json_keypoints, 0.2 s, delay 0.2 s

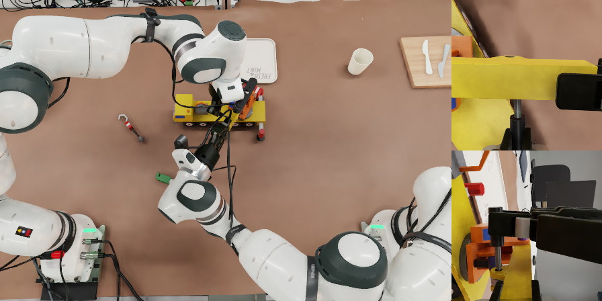R 333 12 149, 87 -48 -15, 13 -8 99, 27. L 391 48 130, -10 14 -99, -89 44 15, 12. Camera -86 10 1033, 35 1 -94, -1 -100 -1
{"right": {"points": [229.6, 69.8, 167.5, 330.3, 14.2, 126.2, 336.5, 10.7, 172.4]}, "left": {"points": [402.9, 30.7, 248.6, 376.9, 55.0, 132.8, 405.7, 40.7, 127.9]}}

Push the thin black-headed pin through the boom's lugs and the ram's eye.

{"right": {"points": [229.5, 69.4, 167.6, 332.0, 12.9, 139.6, 334.7, 11.4, 159.6]}, "left": {"points": [395.8, 18.5, 248.9, 375.1, 40.0, 132.2, 392.9, 31.3, 129.2]}}
